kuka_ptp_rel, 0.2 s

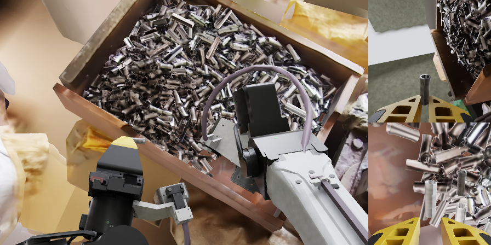R joints 25 102 60 -35 11 -51, 332 -106 35, 29 -7 -95, 92 -25 30, 19. L joints -59 63 18 19 -65 76, 258 100 169, 97 16 -17, -19 13 -97, 5. Camera 108 -28 702, 36 10 -93, 27 -96 0

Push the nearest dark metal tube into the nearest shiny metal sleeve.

R: PTP_REL {A1 0.00, A2 1.56, A3 -0.13, A4 1.20, A5 0.57, A6 0.74}
R: GRIP(18.9)
L: GRIP(0.0)
